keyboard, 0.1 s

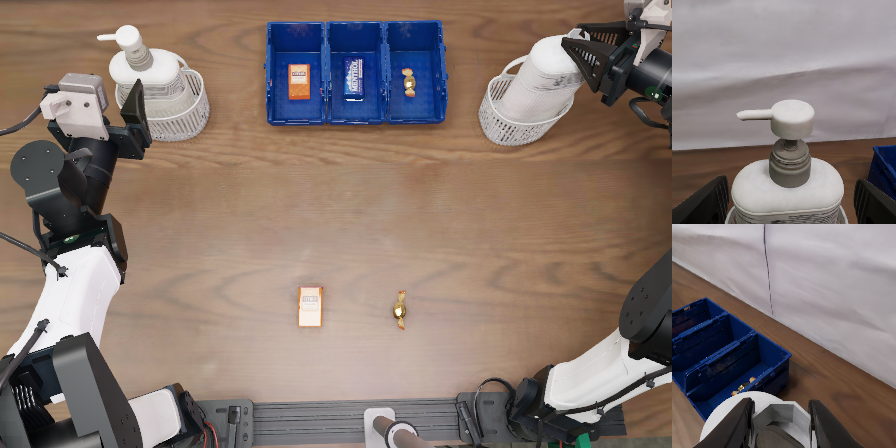R 326 652 460, -68 27 68, 71 2 70, 28. L -285 669 394, 11 9 99, 99 -2 -11, 60. Camera 908, 1 96 29, 100 -1 0

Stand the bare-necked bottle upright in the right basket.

R> f8 x28
